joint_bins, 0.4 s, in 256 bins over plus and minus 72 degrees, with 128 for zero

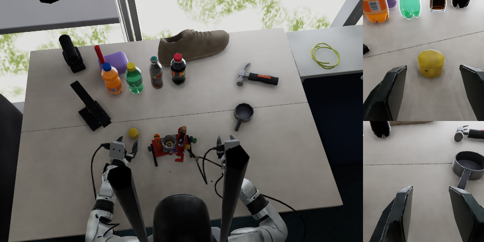R joints -17 -39 22 -19 51 24 -38, 367 -169 81, 95 -1 -30, -1 -100 2, 38. L joints -26 42 -20 18 -41 4 -7, 402 185 44, 92 -30 -26, -31 -95 1, 54. Camera -27 12 1047, 44 -3 -90, -8 -100 -1

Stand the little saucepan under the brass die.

110 157 126 180 110 102 113 113 128 128 128 129 128 127 127 173
